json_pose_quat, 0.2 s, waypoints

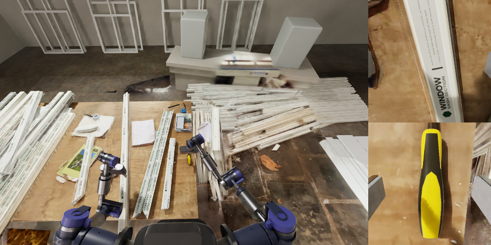R 632 -84 82, 29 1 -96, 5 -100 0, 70. L 419 460 124, 0 -1 -100, -1 -100 1, 90. Camera -45 -30 1301, 65 -1 -76, -2 -100 0
{"right": {"position": [0.632, -0.084, 0.082], "rotation": [0.003, -0.989, -0.027, -0.146], "gripper": 0.070}, "left": {"position": [0.419, 0.460, 0.124], "rotation": [0.007, 1.000, -0.007, -0.002], "gripper": 0.090}}

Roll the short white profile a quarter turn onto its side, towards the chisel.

{"right": {"position": [0.632, -0.082, 0.088], "rotation": [0.005, -0.989, -0.024, -0.144]}}
